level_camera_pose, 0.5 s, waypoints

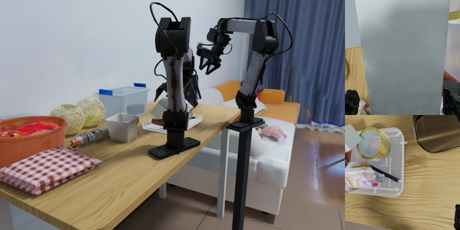R 165 106 1265, -52 85 -7, 46 35 82, 94. L -44 243 1072, -55 75 36, 76 63 -14, 73. Camera 349, 0 26 96, 100 0 0
R541526566448585493546535582094 L489561518445575536576563486073

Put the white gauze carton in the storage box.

R541527566 L489562519447577536578560485072
